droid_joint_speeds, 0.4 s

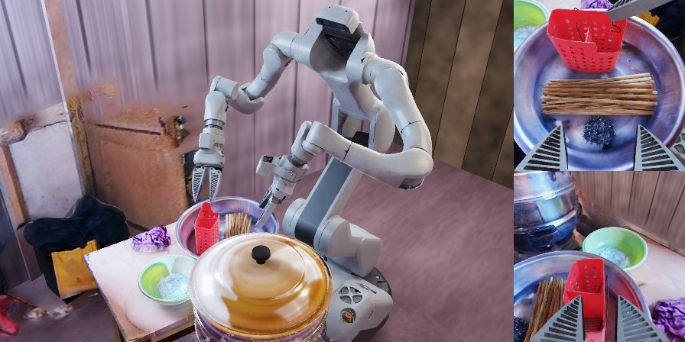R joints -64 -31 12 -149 32 -79 17, 478 -157 171, 64 41 -64, 53 -85 -1, 40. L joints 2 51 55 -133 -126 71 61, 387 12 142, 26 -35 -90, -81 -59 0, 86. Base. Camera 1458 926 1274, -62 -54 -56, -66 75 0

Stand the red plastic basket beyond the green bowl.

[0.11, -0.17, -0.30, 0.32, 0.19, 0.25, -0.32, 1.00, 0.00, 0.00, 0.00, 0.00, 0.00, 0.00, 0.00, 0.29, 0.000, 0.000, 0.000]
